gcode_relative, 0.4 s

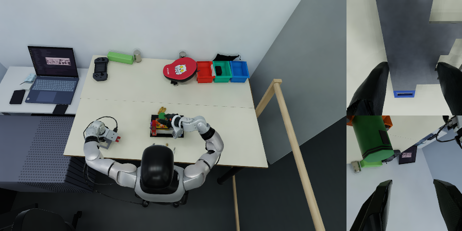R 297 9 258, 43 73 -53, -70 64 32, 45. L 273 349 39, 9 2 -100, -94 32 -8, 51. Camera -155 -40 1126, 48 0 -88, 3 -100 2

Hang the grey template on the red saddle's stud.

T1 G91 G1 X-18.2 Y6.4 Z14.4 A9.1 B13.5 C1.7 S43.7
T2 G91 G1 X-0.9 Y-27.9 Z27.7 A-14.5 B2.1 C7.7 S9.6
